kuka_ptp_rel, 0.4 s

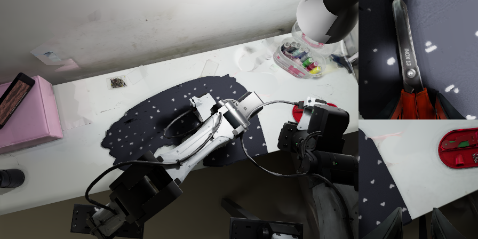R joints -3 73 56 -50 0 4, 291 -247 137, 40 -3 -92, -13 -99 -2, 28. L joints -46 123 93 -61 -6 -83, 290 -49 26, 5 9 -99, 60 -80 -4, 31. Camera 175 37 910, 15 1 -99, 8 -100 0

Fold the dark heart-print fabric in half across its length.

R: PTP_REL {A1 15.75, A2 -0.87, A3 -2.59, A4 2.12, A5 6.51, A6 16.12}
R: GRIP(28.5)
L: PTP_REL {A1 3.14, A2 -9.33, A3 -5.33, A4 -3.68, A5 -0.27, A6 1.71}
L: GRIP(25.5)
